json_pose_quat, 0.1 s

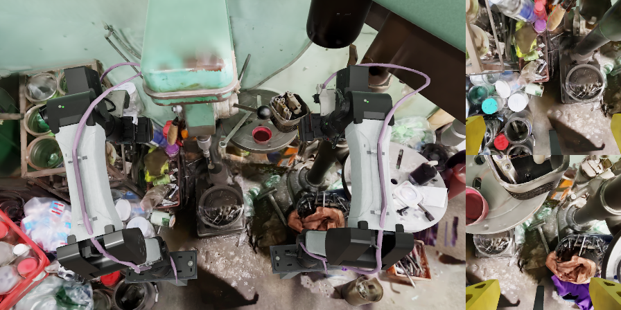R 273 -244 673, 45 3 -89, 4 -100 -2, 67. L 281 268 691, 46 -1 -89, 1 -100 2, 94. Camera -138 14 1245, 52 -3 -85, -6 -100 0
{"right": {"position": [0.273, -0.244, 0.673], "rotation": [0.014, -0.973, -0.017, -0.231], "gripper": 0.067}, "left": {"position": [0.281, 0.268, 0.691], "rotation": [0.007, 0.972, 0.006, 0.237], "gripper": 0.094}}

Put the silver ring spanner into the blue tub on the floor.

{"right": {"position": [0.286, -0.183, 0.659], "rotation": [0.064, -0.940, -0.085, -0.324], "gripper": 0.046}}
